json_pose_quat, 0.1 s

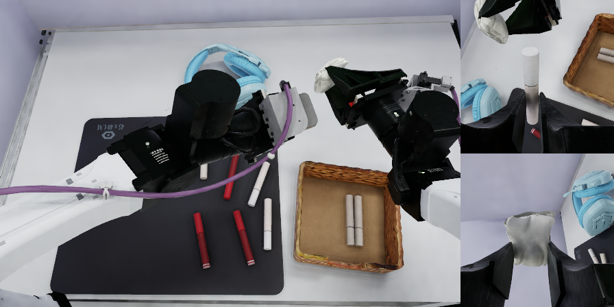R 413 -170 225, 93 37 -8, -8 -2 -100, 37. L 312 -78 232, 45 -82 -36, -88 -33 -34, 14. Camera 10 -17 737, 44 5 -89, 2 -100 -4
{"right": {"position": [0.413, -0.170, 0.225], "rotation": [0.563, -0.606, 0.419, -0.376], "gripper": 0.037}, "left": {"position": [0.312, -0.078, 0.232], "rotation": [0.193, 0.619, -0.546, 0.531], "gripper": 0.014}}

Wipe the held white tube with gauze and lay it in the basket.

{"right": {"position": [0.470, -0.265, 0.226], "rotation": [0.513, -0.547, 0.485, -0.450], "gripper": 0.000}, "left": {"position": [0.280, -0.135, 0.178], "rotation": [0.268, 0.790, -0.407, 0.373], "gripper": 0.000}}
